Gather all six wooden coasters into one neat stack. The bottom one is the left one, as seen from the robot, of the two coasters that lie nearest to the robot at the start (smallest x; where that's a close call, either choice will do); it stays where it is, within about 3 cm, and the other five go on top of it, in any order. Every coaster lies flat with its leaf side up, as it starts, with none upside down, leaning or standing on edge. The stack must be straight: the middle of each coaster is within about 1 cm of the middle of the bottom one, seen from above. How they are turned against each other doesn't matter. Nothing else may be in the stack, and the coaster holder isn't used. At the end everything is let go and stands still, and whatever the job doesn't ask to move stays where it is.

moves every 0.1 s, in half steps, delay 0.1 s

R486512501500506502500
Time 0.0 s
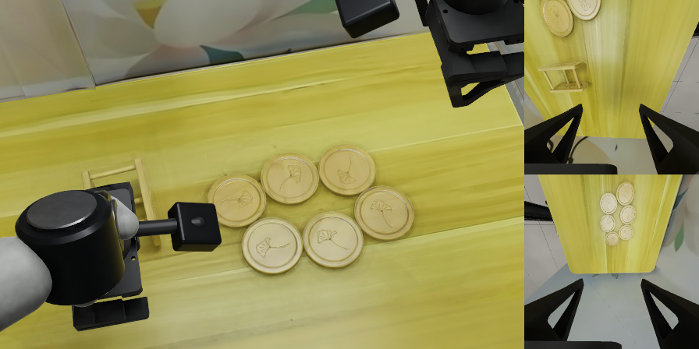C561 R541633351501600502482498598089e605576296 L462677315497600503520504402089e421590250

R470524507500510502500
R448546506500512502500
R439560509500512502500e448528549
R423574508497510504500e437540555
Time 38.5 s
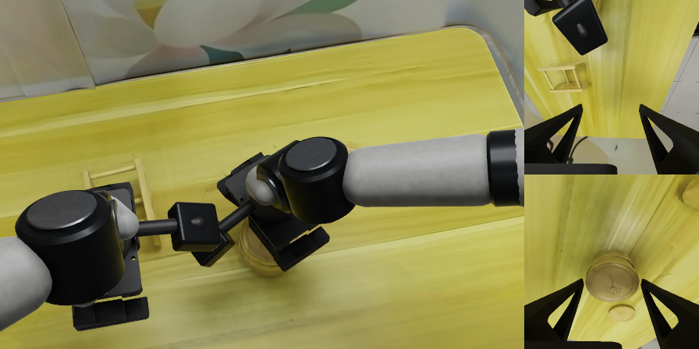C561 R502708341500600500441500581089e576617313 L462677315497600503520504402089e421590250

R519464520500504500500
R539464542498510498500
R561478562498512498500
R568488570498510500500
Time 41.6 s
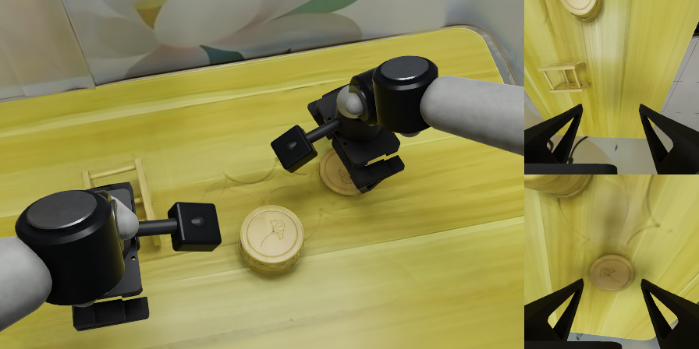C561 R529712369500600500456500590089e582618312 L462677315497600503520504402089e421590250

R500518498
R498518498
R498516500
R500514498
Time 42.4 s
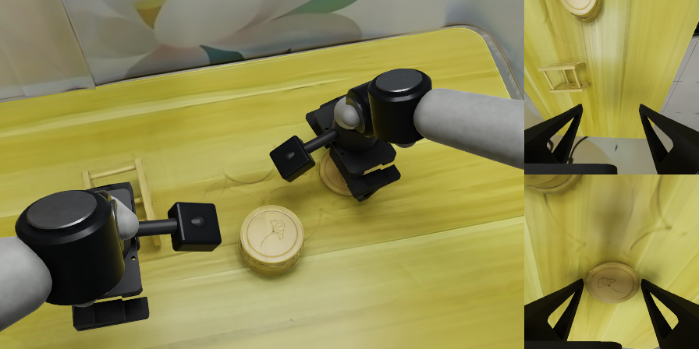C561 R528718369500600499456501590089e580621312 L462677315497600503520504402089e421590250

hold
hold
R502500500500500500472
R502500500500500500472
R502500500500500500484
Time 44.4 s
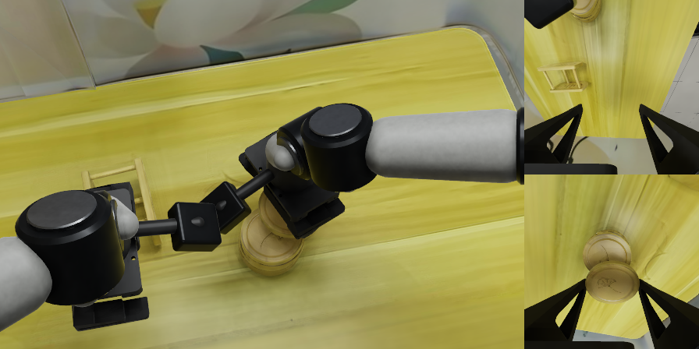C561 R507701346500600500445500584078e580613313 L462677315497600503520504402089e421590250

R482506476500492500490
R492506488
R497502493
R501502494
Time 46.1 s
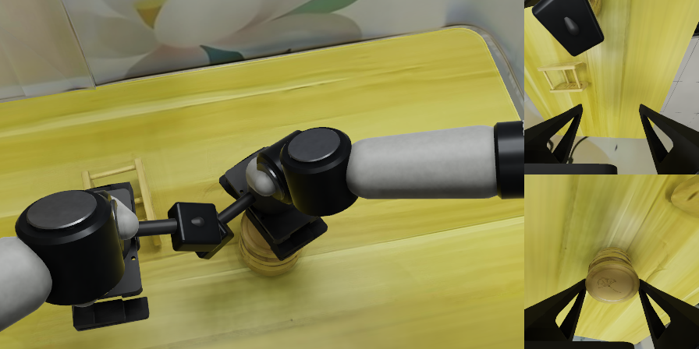C561 R502704341499600500442499581078e577615314 L462677315497600503520504402089e421590250

R499510494
R501504496
R501502496
hold
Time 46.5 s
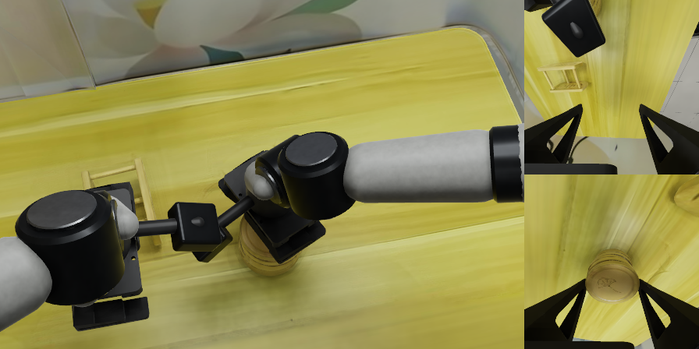C561 R502705341499600500442500581078e576616313 L462677315497600503520504402089e421590250

hold
R500502498
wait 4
R502502498500500498514
R502502498500500498513
R502500500500500500511
hold
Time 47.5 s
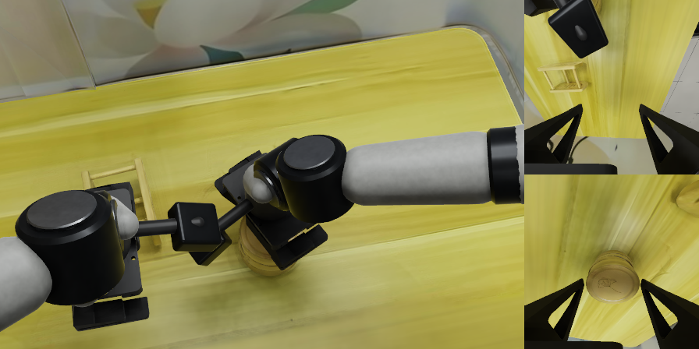C561 R502706340500600500441500581089e576616314 L462677315497600503520504402089e421590250

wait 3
R502484500
R502470500
R508446501
R514430501
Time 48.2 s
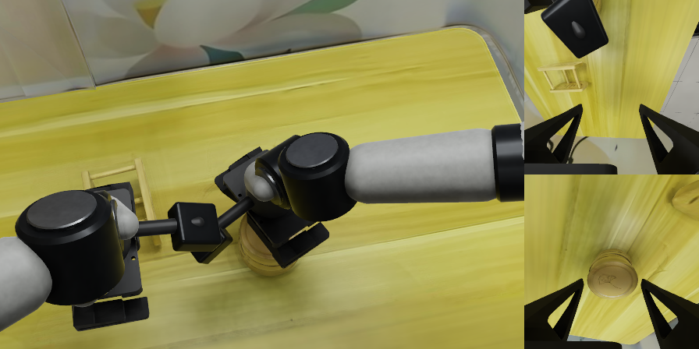C561 R502701340499600500441499580089e578613313 L462677315497600503520504402089e421590250

R536436503
R555448502
R567466498
R565474498
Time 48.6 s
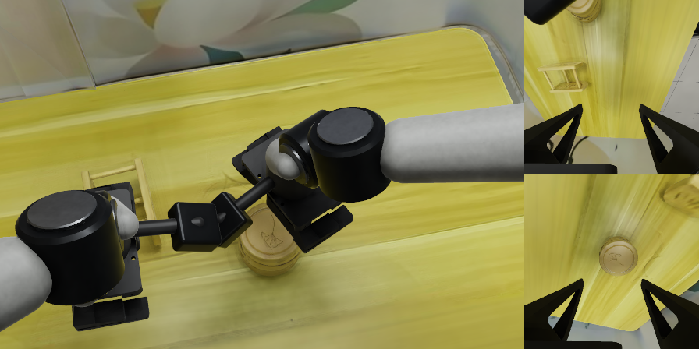C561 R509691340499600501441498581089e584606312 L462677315497600503520504402089e421590250

R548484495
R533492496
R513496494
R503498494
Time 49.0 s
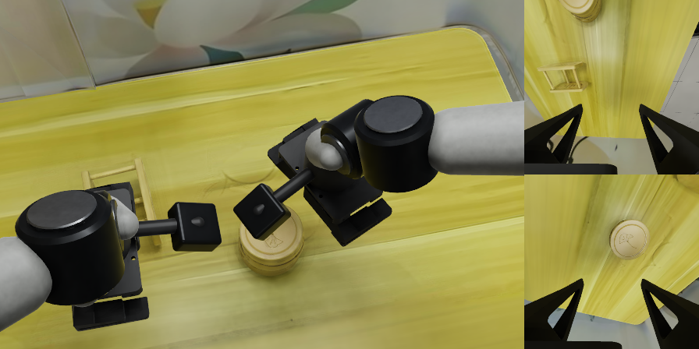C561 R518689341500600501442499582089e591602310 L462677315497600503520504402089e421590250

R499498494
R499498494
R499498494
R499498494
R499498494
hold
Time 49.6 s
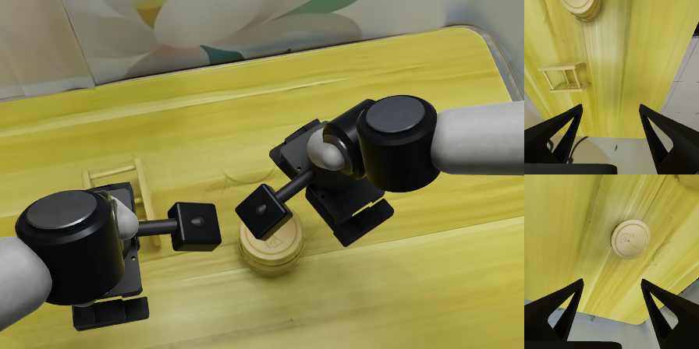C561 R517688340500600500442500581089e592601310 L462677315497600503520504402089e421590250

hold
hold
hold
hold
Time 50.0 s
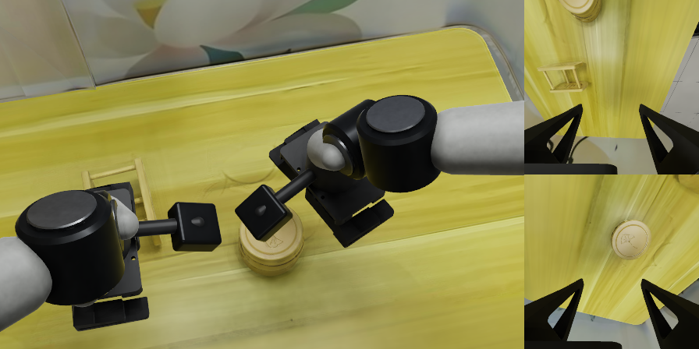C561 R518688340500600500442500581089e592601310 L462677315497600503520504402089e421590250

hold
hold
hold
hold
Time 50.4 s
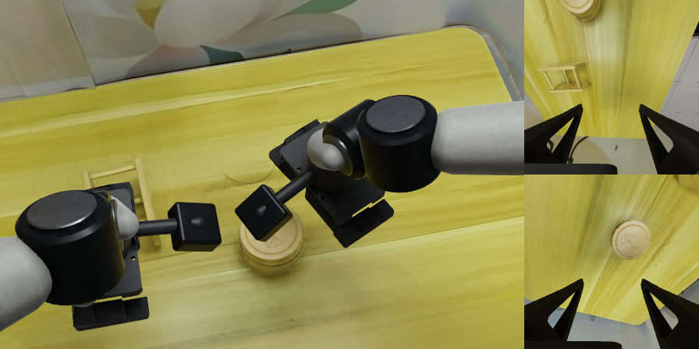C561 R518688340500600500442500581089e592601310 L462677315497600503520504402089e421590250

hold
hold
hold
hold
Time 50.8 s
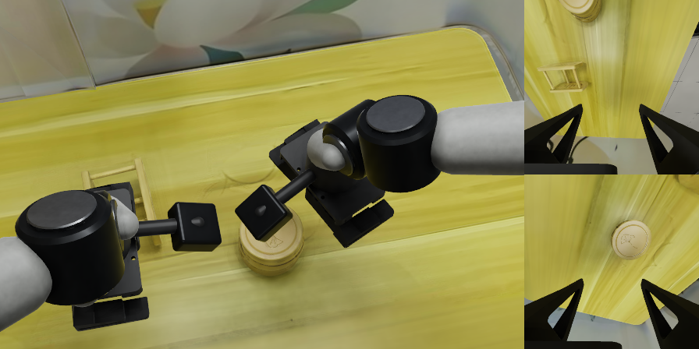C561 R518688340500600500442500581089e592601310 L462677315497600503520504402089e421590250

done
